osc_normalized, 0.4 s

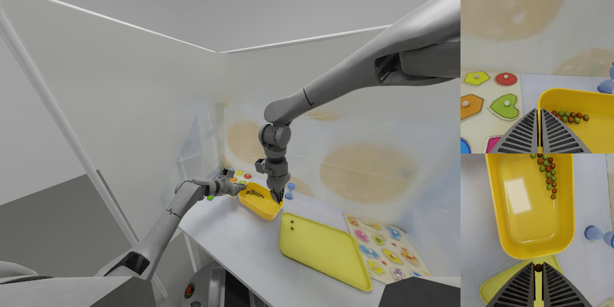R 303 -199 128, 8 -25 -97, 65 -72 24, 11. L 479 -62 53, 57 -66 -49, -68 -71 17, 4. Base. Camera -126 24 592, 89 0 -46, 0 -100 0

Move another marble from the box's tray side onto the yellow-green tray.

[-0.036, -0.027, -0.006, -0.011, 0.013, 0.005, 0.89, 0.000, 0.000, 0.000, 0.000, 0.000, 0.000, 1.00, 0.000, 0.000, 0.000]
